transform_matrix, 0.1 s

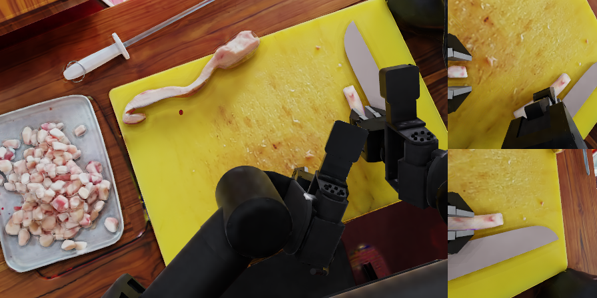R 314 -243 38, 58 -5 -82, -6 -100 1, 17. L 229 -129 39, 34 -25 -91, -57 -82 1, 33. Camera 163 45 836, 19 -5 -98, -25 -97 0
right matrix: 0.815 -0.065 0.575 0.314 -0.048 -0.998 -0.045 -0.243 0.577 0.010 -0.817 0.038; gripper: 0.017
left matrix: 0.744 -0.575 0.340 0.229 -0.519 -0.818 -0.247 -0.129 0.420 0.008 -0.907 0.039; gripper: 0.033

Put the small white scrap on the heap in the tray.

right matrix: 0.816 -0.065 0.574 0.314 -0.050 -0.998 -0.041 -0.243 0.576 0.004 -0.818 0.038; gripper: 0.015
left matrix: 0.746 -0.574 0.339 0.229 -0.517 -0.819 -0.249 -0.128 0.420 0.011 -0.907 0.035; gripper: 0.007
